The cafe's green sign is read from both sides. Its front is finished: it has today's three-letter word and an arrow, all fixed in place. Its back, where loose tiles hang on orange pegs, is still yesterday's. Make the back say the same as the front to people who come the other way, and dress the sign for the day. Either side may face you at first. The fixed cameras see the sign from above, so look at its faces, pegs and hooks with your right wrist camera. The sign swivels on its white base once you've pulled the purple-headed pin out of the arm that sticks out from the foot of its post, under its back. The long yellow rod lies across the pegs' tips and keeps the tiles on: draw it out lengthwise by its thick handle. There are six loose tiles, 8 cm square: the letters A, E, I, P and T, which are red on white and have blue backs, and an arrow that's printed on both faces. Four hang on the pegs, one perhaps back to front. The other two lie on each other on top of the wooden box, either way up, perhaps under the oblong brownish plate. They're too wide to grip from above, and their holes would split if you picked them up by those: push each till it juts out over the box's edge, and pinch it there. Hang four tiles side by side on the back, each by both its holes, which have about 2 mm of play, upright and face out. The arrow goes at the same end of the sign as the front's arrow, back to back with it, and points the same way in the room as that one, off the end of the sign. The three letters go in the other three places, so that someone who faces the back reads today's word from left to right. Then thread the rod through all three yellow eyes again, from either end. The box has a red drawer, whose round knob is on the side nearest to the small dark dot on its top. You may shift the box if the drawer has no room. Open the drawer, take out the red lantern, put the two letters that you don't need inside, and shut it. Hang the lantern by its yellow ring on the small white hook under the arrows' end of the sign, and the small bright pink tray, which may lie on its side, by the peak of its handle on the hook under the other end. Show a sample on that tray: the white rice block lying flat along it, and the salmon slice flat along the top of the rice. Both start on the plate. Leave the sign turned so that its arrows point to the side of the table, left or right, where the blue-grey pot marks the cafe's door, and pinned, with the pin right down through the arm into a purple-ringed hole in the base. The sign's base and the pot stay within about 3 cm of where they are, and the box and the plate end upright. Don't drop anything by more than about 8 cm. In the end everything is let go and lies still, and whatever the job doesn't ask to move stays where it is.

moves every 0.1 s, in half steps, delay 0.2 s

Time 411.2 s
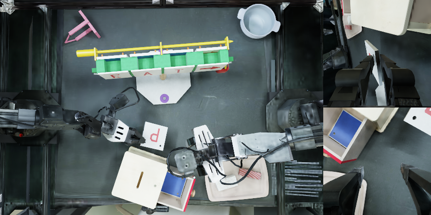C587 R520684216460588475472514595051 L484690229574563476438578513009

R529514451513514489495 L548460465510492503492
R508508477508502497500 L525476470503496508492
R513512473511512495500 L534468447501494514492
R525518450515526495500 L531462415502500518492
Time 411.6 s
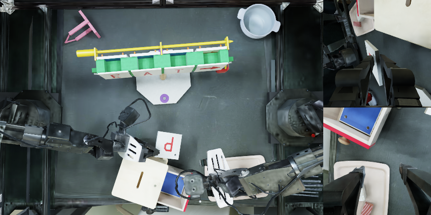C587 R529686205469594485483510598047 L494682223576563487439577519009

R538524427518526498500 L523460392510510519492
R538522424519526508500 L510466384512518521492
R535522429520528516500 L502472386512522523492
R533522431518528524500 L496478385503520526492
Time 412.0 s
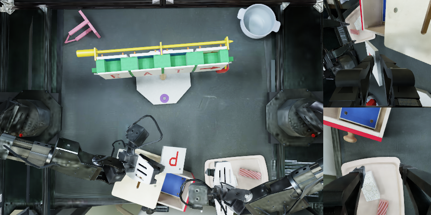C587 R534689197469595498502503600047 L498678210567573489431567525009

R533522431515526530500 L492482385497518530492
R533520431508526535500 L496484423496510520492
R533516431506526539500 L502484464495504506492
R521508454505514529500 L507482491
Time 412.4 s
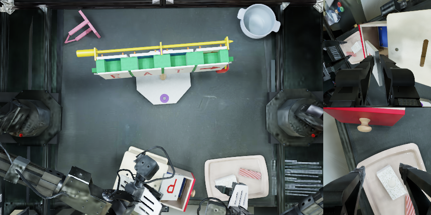C587 R540693185458590513525497597047 L495677190551585485423553537009

R506502479505502515500 L510484497
R494500495503498506500 L512482499
R492498501 L512484499
R494500501 L512482499
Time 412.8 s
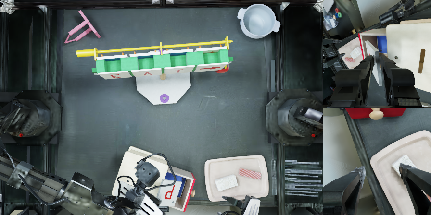C587 R545695178448583518533500594047 L494677188548586484422551537009

R494500501 L512484499
R494500499 L512482499
R494500501 L512482499
R494500501 L512482499
R494500501 L512484501
R494500501 L512482499
R494500501 L510486501
L510488501
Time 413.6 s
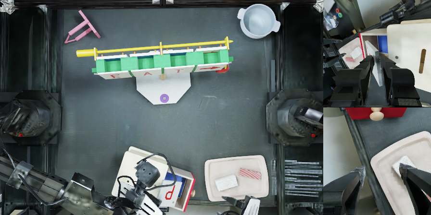C587 R544695178447583518533500594047 L495677187549586483423551537009

L510488501
L508488499
L510488501
L510488501
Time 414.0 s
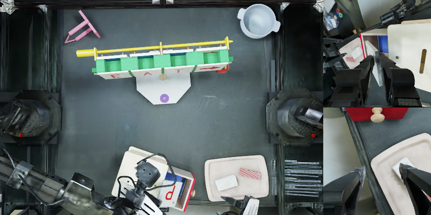C587 R544695178446582519532500595047 L495677187549586483423551537009

L510488501
L510488501
L508488499
L506490501
L504494502
L504494502
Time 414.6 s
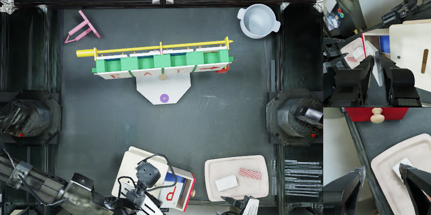C587 R544695178446582519533499595047 L495676187550585483423552537009

L504494502
L504494502
L514514499503500510492
L525536495508500521492
L527558493511498529492
L527558493511498531492
L523554492511500531492
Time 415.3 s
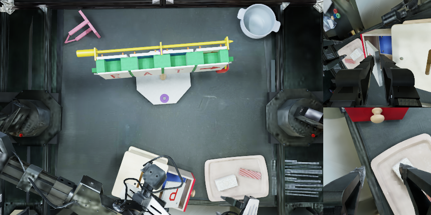C587 R544695178446582519533499595047 L498679186544589485420546539009

L519546496509500529492
L512534497506500521492
L508528497504498517492
L506522497505498515492
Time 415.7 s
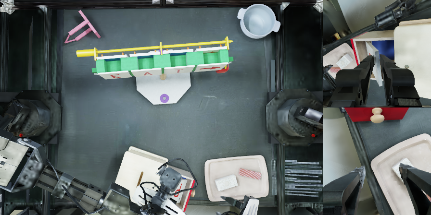C587 R544695178446582519533499595047 L502688185528596491414529541009

L504522498505500513492
L504516500503500510492
L502514502501500508492
L502512500501500506492
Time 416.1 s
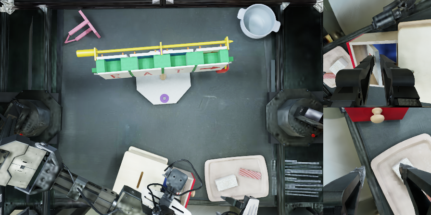C587 R544695178446582519533499595047 L504692184521598494412521542009

L502514500501498508492
L502512500501500508492
L502508502501500506492
L498504500
